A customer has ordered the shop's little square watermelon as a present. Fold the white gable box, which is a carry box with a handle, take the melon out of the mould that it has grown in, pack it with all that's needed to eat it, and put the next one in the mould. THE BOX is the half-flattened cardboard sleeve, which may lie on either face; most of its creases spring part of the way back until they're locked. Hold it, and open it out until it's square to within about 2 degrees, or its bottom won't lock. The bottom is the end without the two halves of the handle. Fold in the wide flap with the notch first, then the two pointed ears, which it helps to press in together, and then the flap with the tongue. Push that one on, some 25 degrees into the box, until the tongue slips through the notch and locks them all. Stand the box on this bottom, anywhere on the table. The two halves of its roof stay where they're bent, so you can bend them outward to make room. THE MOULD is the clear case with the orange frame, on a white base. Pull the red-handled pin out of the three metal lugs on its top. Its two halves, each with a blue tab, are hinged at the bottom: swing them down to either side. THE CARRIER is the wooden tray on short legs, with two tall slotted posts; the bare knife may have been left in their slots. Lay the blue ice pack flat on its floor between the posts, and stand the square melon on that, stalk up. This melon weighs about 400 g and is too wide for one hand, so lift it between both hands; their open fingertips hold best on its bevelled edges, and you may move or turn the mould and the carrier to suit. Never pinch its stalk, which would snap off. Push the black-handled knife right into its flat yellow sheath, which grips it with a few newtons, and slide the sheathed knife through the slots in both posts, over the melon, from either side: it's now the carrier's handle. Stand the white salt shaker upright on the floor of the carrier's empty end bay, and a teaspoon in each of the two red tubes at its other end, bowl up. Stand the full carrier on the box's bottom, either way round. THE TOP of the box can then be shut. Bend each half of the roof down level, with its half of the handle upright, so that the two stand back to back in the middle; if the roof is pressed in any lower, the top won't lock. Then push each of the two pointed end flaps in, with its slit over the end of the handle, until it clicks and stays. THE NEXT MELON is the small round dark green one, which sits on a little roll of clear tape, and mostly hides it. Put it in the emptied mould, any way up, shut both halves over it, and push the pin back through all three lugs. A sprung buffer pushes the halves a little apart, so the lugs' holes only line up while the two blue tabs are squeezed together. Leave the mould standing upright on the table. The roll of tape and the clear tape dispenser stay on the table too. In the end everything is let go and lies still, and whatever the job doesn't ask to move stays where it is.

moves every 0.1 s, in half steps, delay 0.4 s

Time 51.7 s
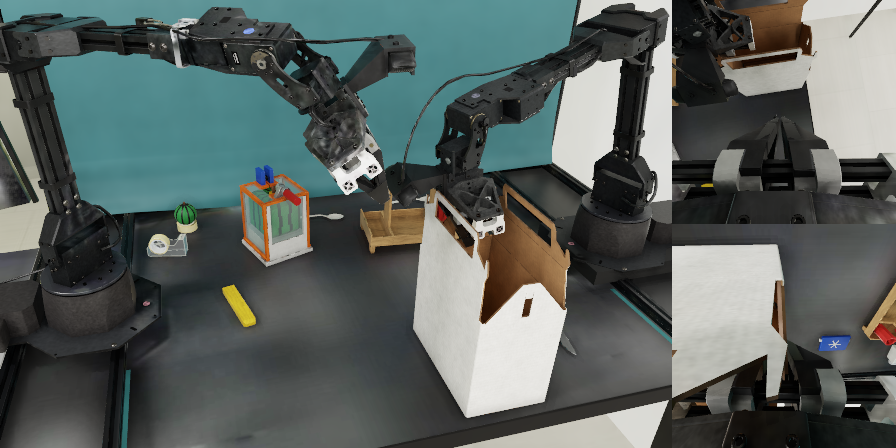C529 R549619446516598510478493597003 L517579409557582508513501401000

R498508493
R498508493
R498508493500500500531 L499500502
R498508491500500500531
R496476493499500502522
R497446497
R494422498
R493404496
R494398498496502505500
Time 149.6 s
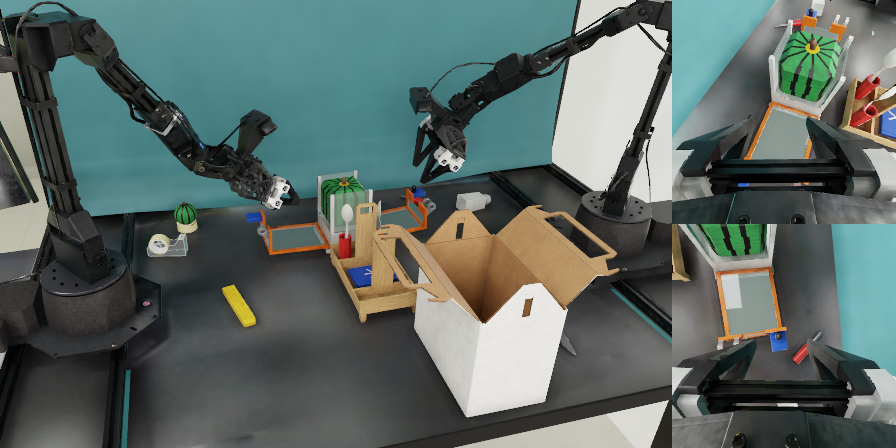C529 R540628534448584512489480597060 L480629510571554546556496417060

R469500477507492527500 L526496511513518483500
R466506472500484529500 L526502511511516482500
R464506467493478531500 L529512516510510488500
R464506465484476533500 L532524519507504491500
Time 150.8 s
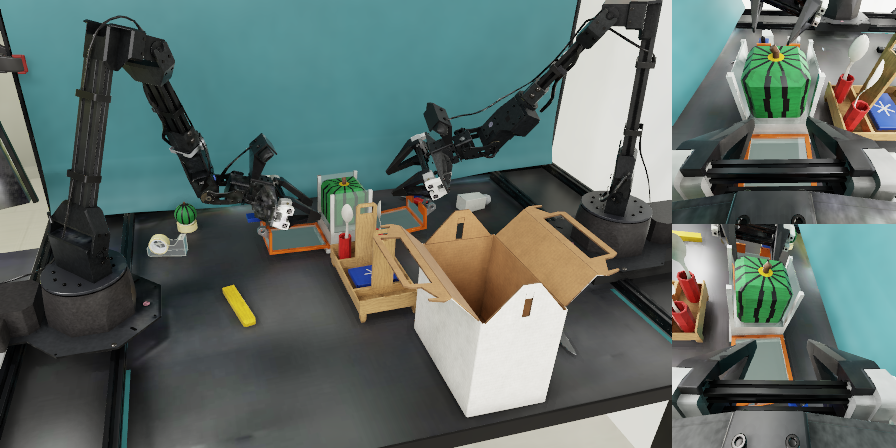C529 R526628523411546497487481597060 L491636511590533527530498404060

R474514482479484507500
R479512486488490505500
R480510490495494503500
R483512493
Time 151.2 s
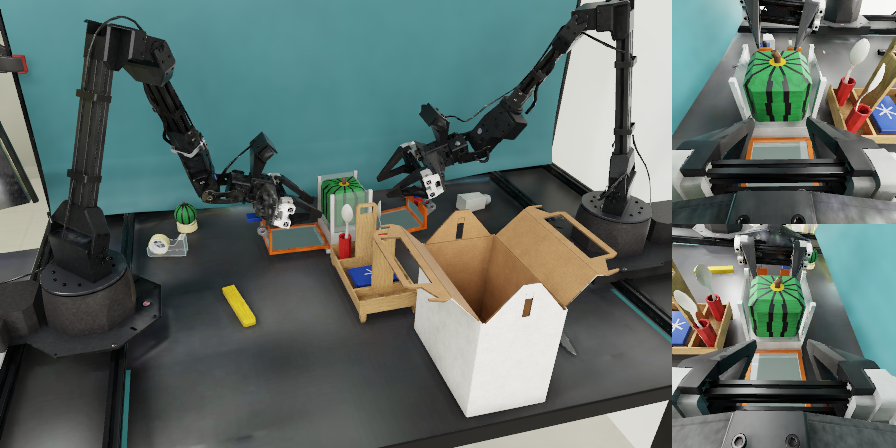C529 R522629520410537477475498597060 L492635512591531528530499405060

R481512493
R482512491
R481510486
R485506486
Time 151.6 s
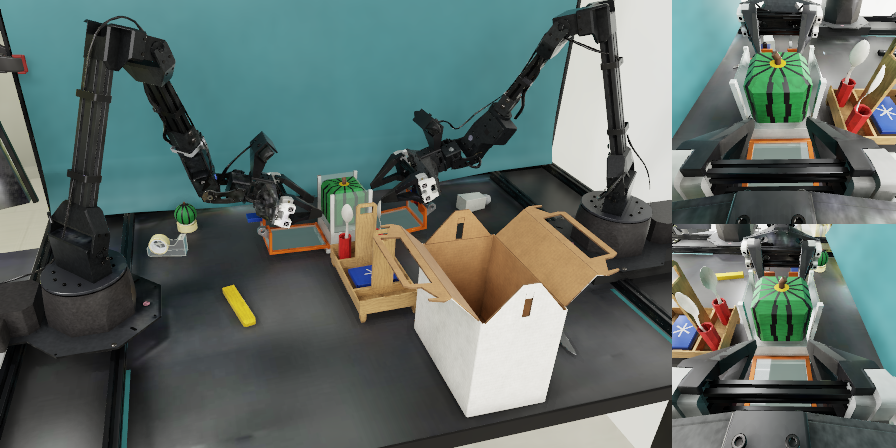C529 R520631520410535473472503596060 L492635512591531528530500405060

R489500487
R491498489
R491498487
R491498489
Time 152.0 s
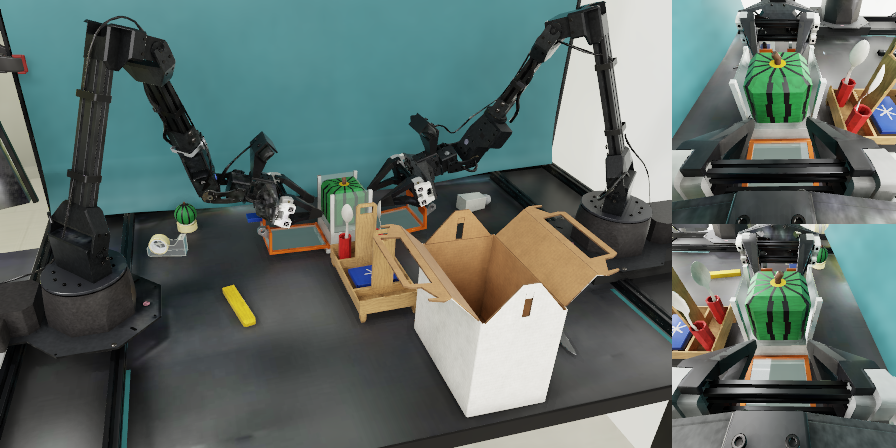C529 R518634520410535473472503596060 L492635512591531528530500404060

R491498489
R493498490
R495498495
hold
hold
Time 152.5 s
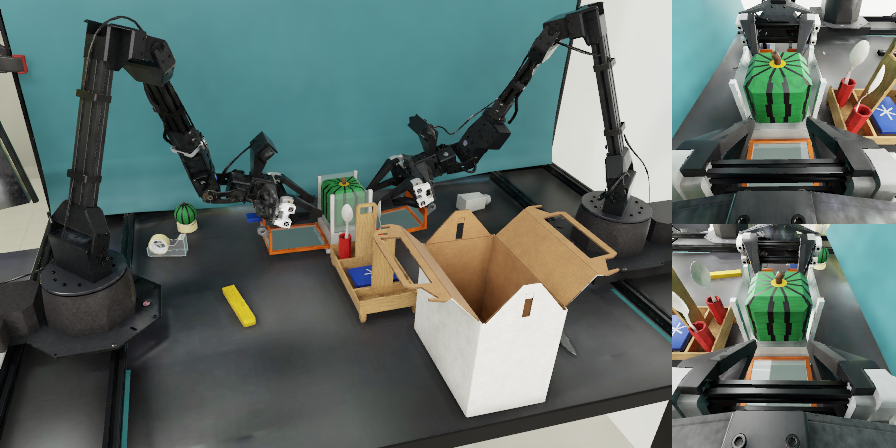C529 R517634519410534472471503596060 L492634512591531528530500404060

hold
hold
hold
hold
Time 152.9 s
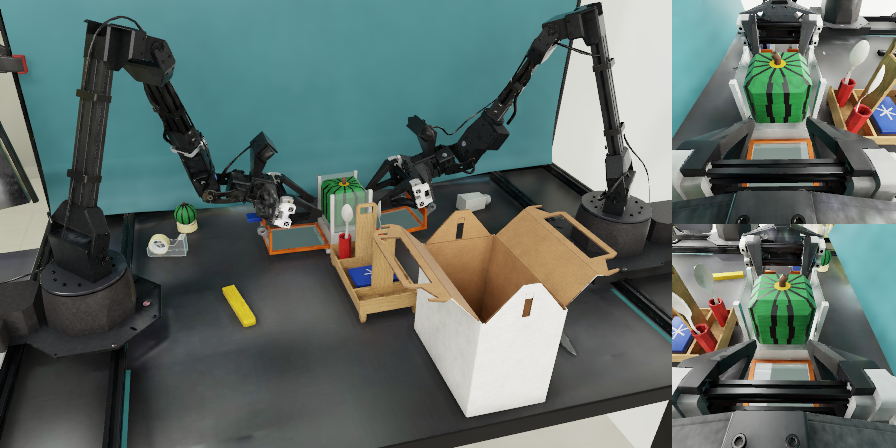C529 R517633519410534472471503596060 L492634512591531528530500404060

R494502498 L505500504
R490504497 L512502503500498500500
R487504494 L513504506
R487504496498498499500 L513508506
R487506496 L512510508
R488504497 L511510505
R495502495 L506510502
L502510501
L500508500
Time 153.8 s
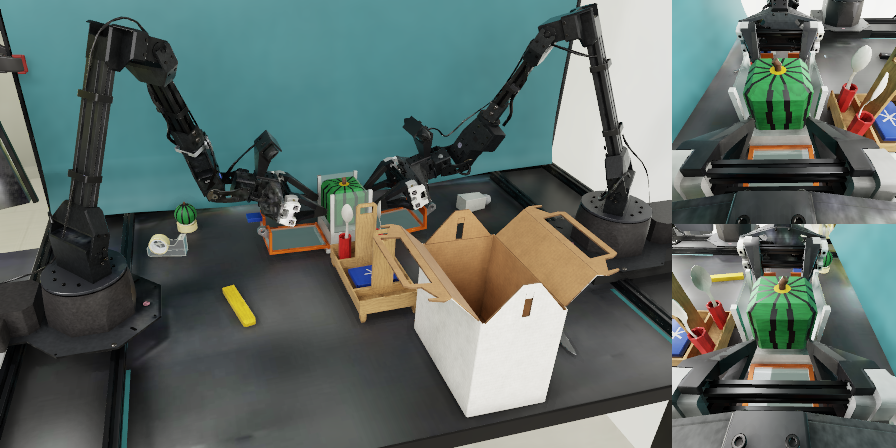C529 R514634518410534471470503595060 L495634513591530529530500405060

L500508500
L500508500
L500508500
L500504500
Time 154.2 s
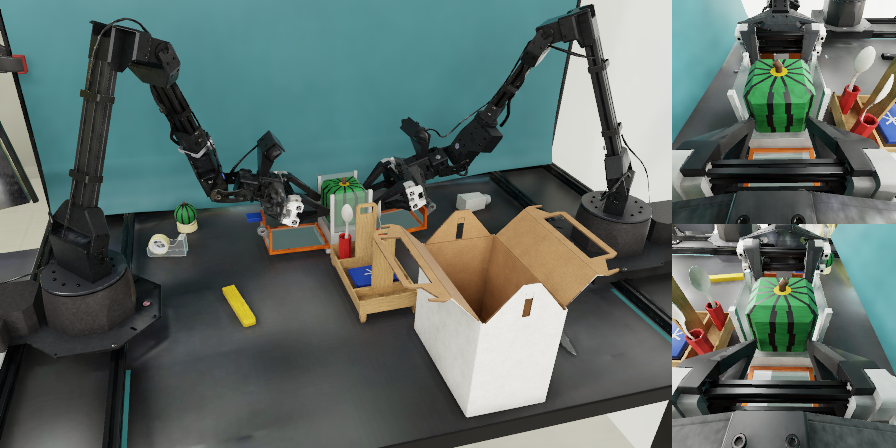C529 R514634518411534470470503595060 L495634513591530529530500405060

L501504498
hold
hold
hold
hold
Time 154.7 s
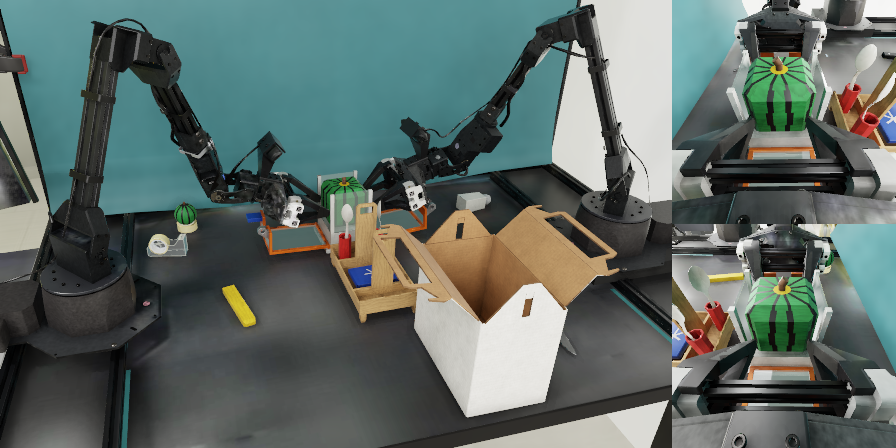C529 R514634518411534471470503595060 L495635513591530529530500405060

R496494499 L504496499498498501500
R493490496 L508488500
R490484493 L511482499
R488474492 L515474498
R486464492503498503500 L515466498
R484456489503496505500 L516458496
R487440488504496507500 L516444496504502495500
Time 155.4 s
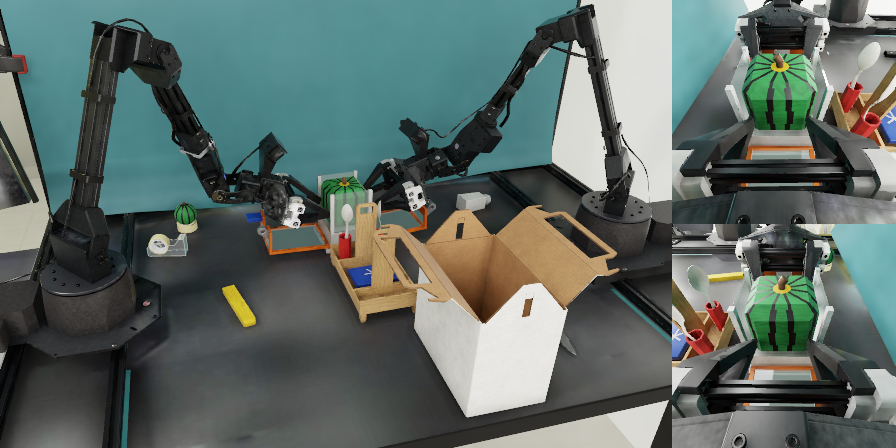C529 R513635517411535471471505595060 L496636513590532529532499405061

R487426486504496509500 L518430495506504493500
R487418486506496510500 L516422494506504493500
R488418484504496509500 L517422490505504495500
R488412482504496509500 L517418490505504495500
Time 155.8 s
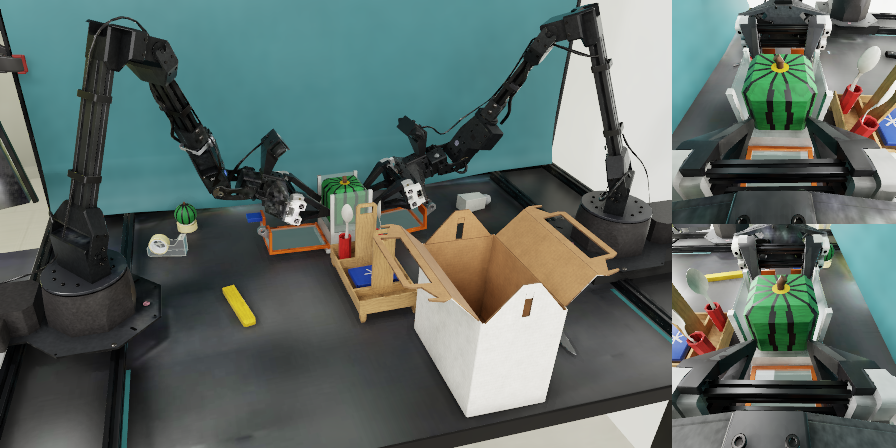C529 R513633517412537471471506596060 L496634513589535530533498406061

R488408482504496507500 L517412490505504495500
R488400482504494507500 L515404492505504495500
R488392484504494509500 L517398492506504493500
R488392482504496509500 L517396490508504494500
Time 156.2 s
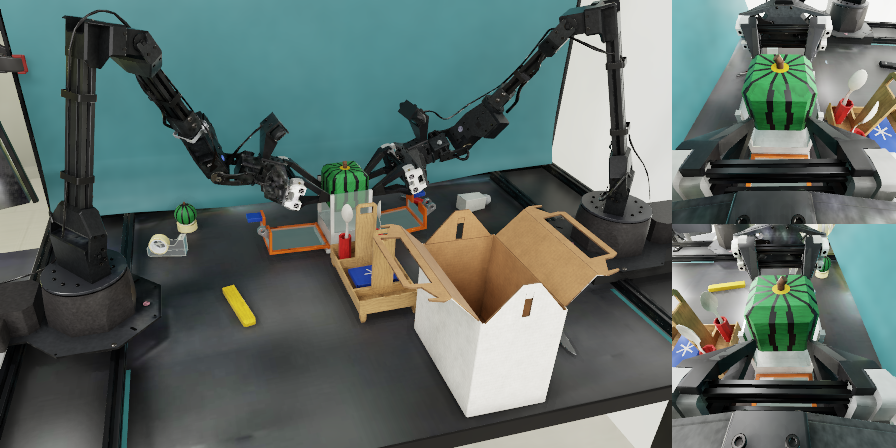C529 R513624517411537472472506596060 L496624513589535530533498406061

R489390480506496510500 L518396486507504496500
R497414451504496509500 L525416461505504495500
R504434426504496509500 L532434436505506495500
R512458406502496507500 L538460415504508495500
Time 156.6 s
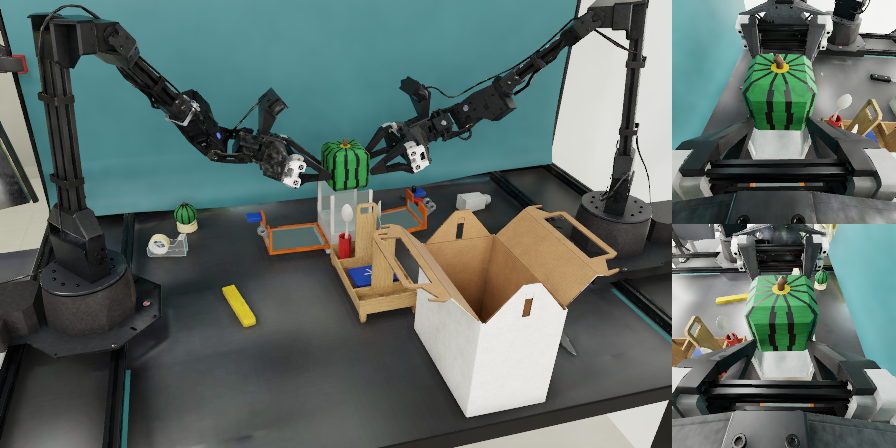C529 R514611517412537471472507596061 L496612512589534530533497406061

R514476392499494504500 L540478403500508494500
R507484415499494504500 L534486424500508494500
R507486415498494506500 L532488424500506494500
R511484408500494506500 L534486416502506494500
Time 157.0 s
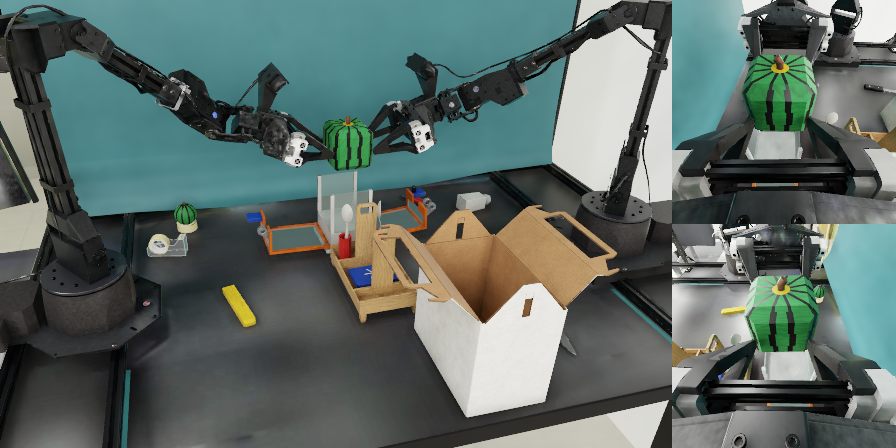C529 R515602511410536474473504596061 L498602507589534531533500406062

R508482419498494506500 L531484428499506496500
R509484417498494506500 L531484426500508494500
R510484413500496506500 L531486419500508494500
R508482426498496506500 L530484431500506494500
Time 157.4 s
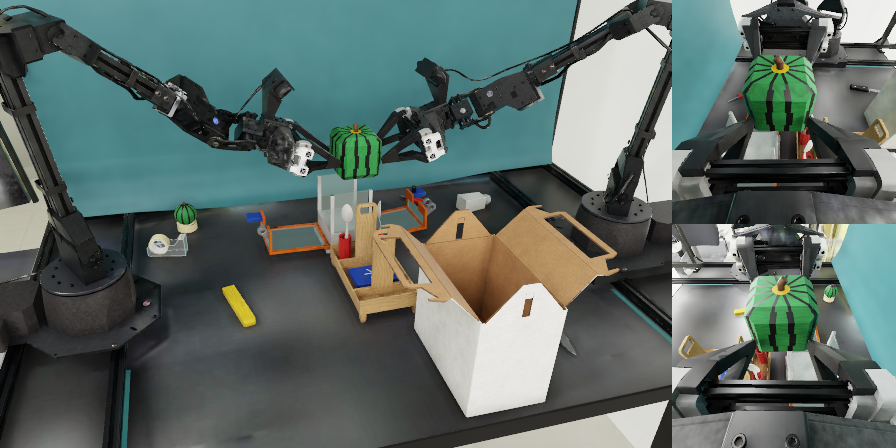C529 R519602499410536474474504596061 L501602495589533531533500406062

R508484427499494504500 L529484435500506494500
R506482435498494506500 L525484441500506494500
R506482435498494506500 L525486441500506494500
R506480443500496506500 L523484448502506494500
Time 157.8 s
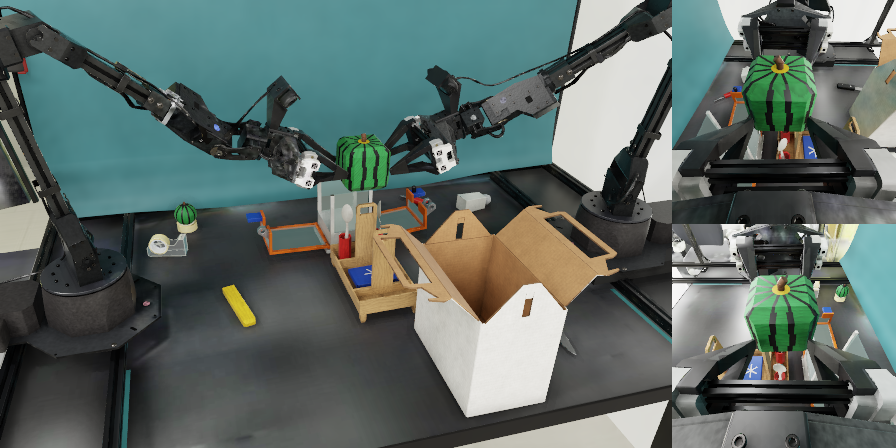C529 R522603488410537475474504597061 L504603484589534529531499405062

R503482453500496506500 L521484456502504494500
R501480459500496506500 L517484463502504494500
R499480466500496506500 L517484469502504494500
R498482470500496506500 L516484473502504494500
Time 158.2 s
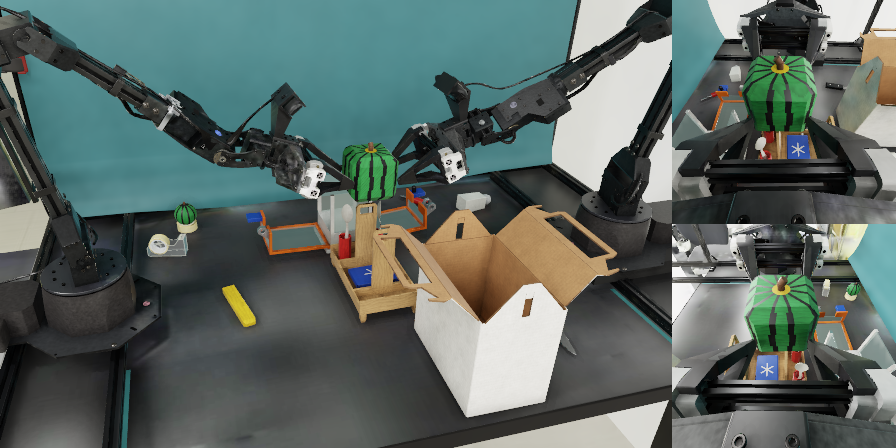C529 R524603480411537475474504597061 L506603477590534529531499405062

R497482472500496508500 L513484477502504494500
R497482472500496508500 L513484477502504494500
R497480474500496506500 L512484479504504495500
R495478480502496507500 L511484484504504495500
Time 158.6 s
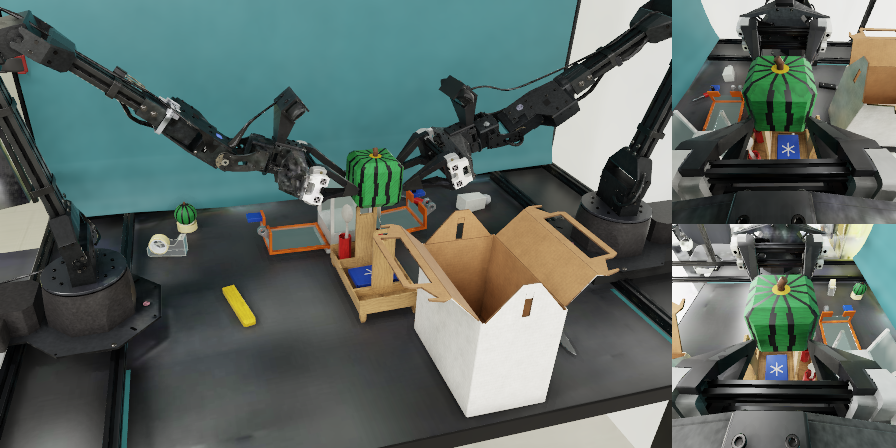C529 R525603476411537475474504597061 L508603472590534528530498405062

R494480484502496507500 L511484489504504495500
R492480492502496507500 L508484494504502495500
R491480493502496509500 L507484496504502495500
R491478493502496509500 L507484496505502495500
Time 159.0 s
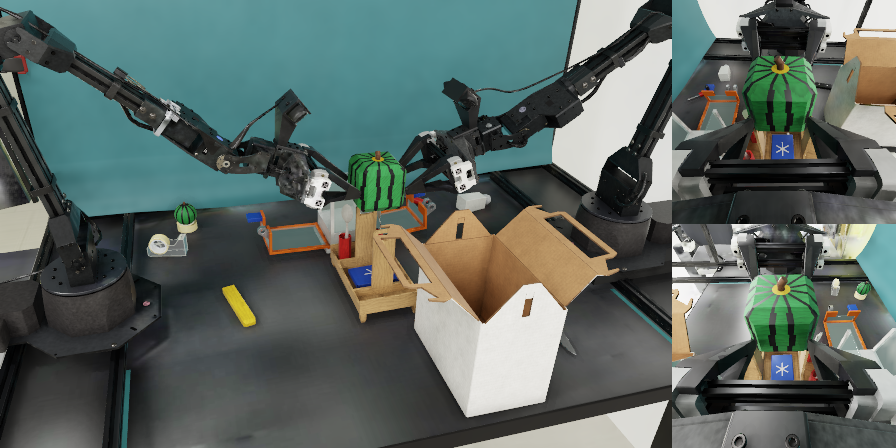C529 R526603473411537474474505596061 L508603469590534527530498405062

R491478493500498508500 L507484496505502495500
R493482494500498506500 L509484498504502495500
R493480494500498506500 L507484498504502495500
R493480496500498506500 L507484498504502495500
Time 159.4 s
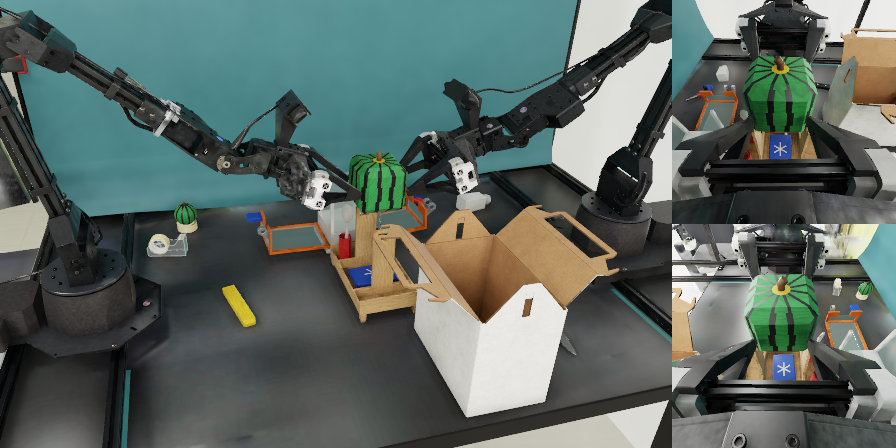C529 R526603473411537474474504596061 L508603469590534527530498405062

R491488495500498508500 L506494500504502495500
R491496495500498508500 L507504498504502495500
R489510495500498506500 L507514498504502495500
R489518495 L505522497
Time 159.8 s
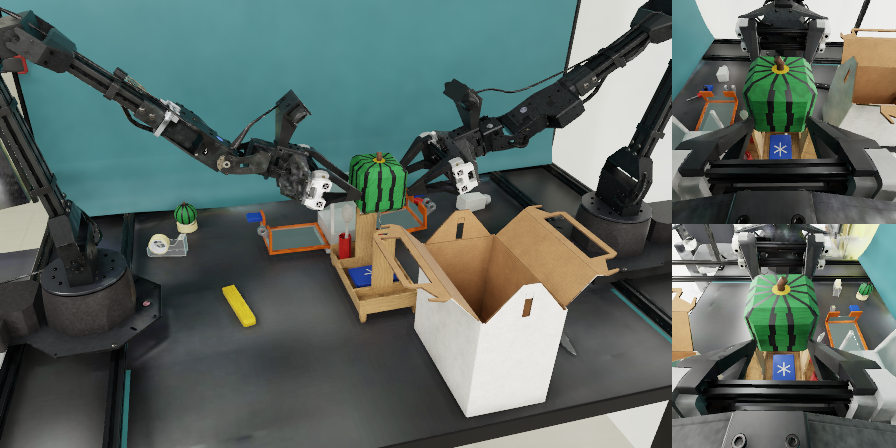C529 R526603472411537474473504596061 L509603469590534527530498405062

R489532495500498506500 L506536500
R490548497500498506500 L506550500
R490556497500498506500 L506558500
R490558497500498506500 L506560500
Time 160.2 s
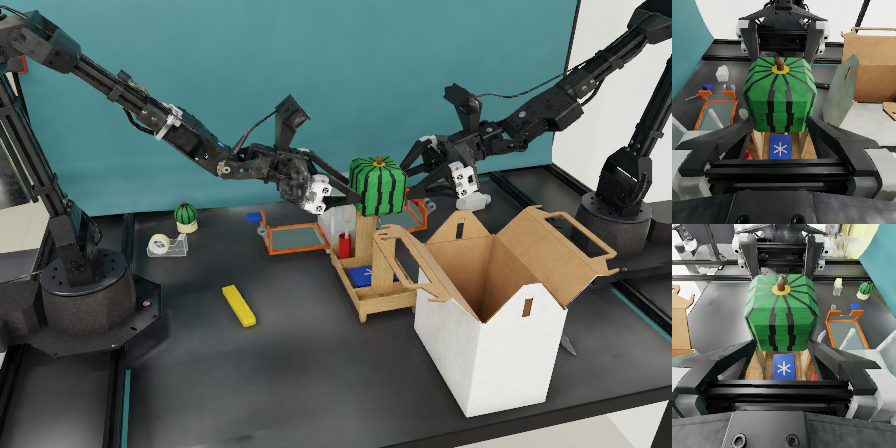C529 R526606472411537474473504596061 L508605469590533527530498404062

R490558499500500506500 L506562500
R490558497502498507500 L506560500
R490558497502498507500 L506560500
R490558497500498506500 L506558500504502495500
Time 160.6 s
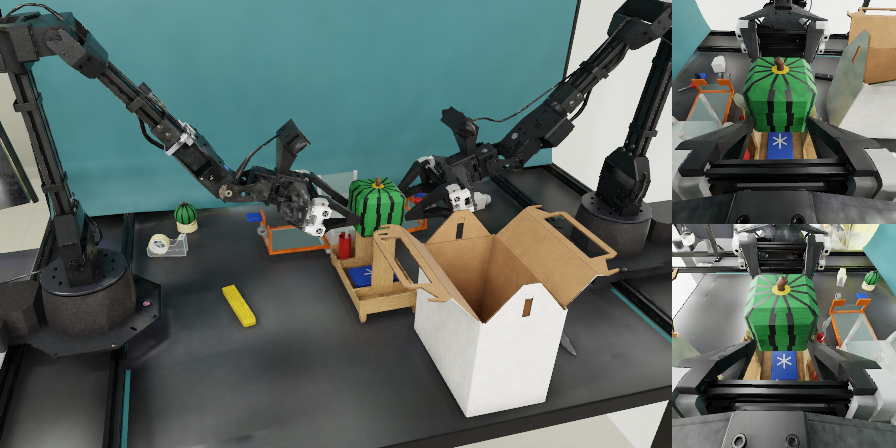C529 R526618472411537473473505596061 L508617469590533527530498405062

R490542497500498506500 L504548501
R490528497500500508500 L506532502504502495500
R492518500502500509500 L506520502504502495500
R492514500502500507500 L504518501
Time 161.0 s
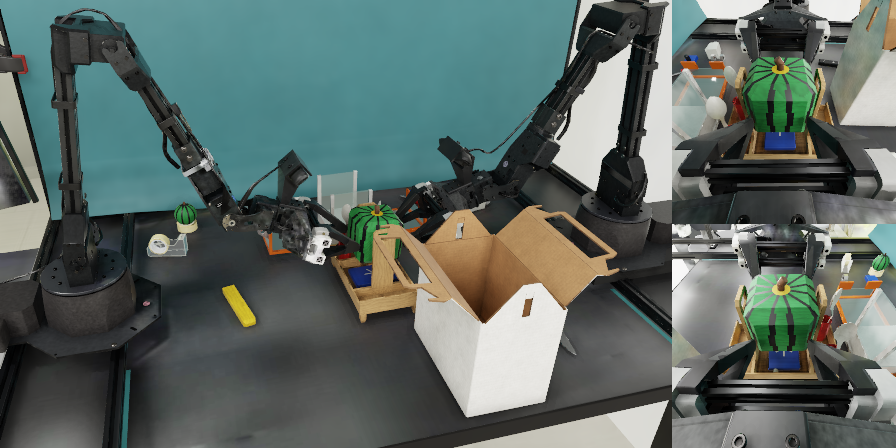C529 R526631472411537473473504596061 L508630469590533527530498405062

R498506501500498506500 L502510501
R503500503 L496506499
R507498504 L492502498
R513500506 L487502496
